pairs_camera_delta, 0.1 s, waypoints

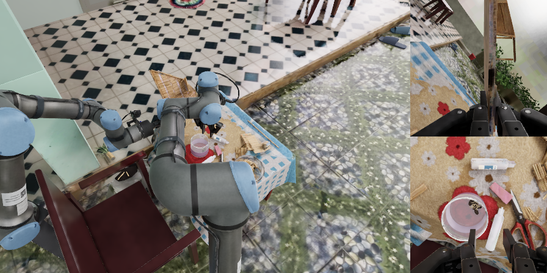R 11 -17 1190, 0 61 79, 88 37 -30, 36. L -152 -91 1235, 84 -41 36, 34 -12 -93, 9. Camera 1087, 0 -62 -78

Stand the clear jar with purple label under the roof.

R: position x=+0 y=+32 z=+34 rotation rx=-0.4 ry=+0.3 rz=+0.9 grip=+1 | L: position x=-40 y=-31 z=+25 rotation rx=+37.0 ry=-22.3 rz=+14.2 grip=-9
